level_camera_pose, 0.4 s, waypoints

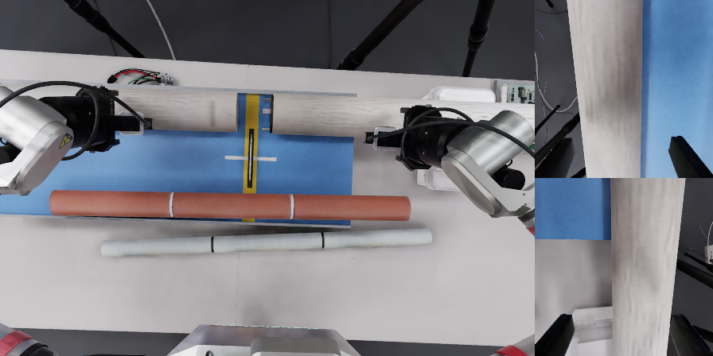R 306 841 77, -15 97 20, 3 -19 98, 86. L -298 841 110, 17 97 18, -4 19 -98, 85. Camera 1095, 2 100 -2, 100 -2 0
R577710269485597520503481598086 L426710277517597518496519402085

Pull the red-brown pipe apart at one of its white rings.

R562712261485598514503487599086 L425711272516598515496515401086
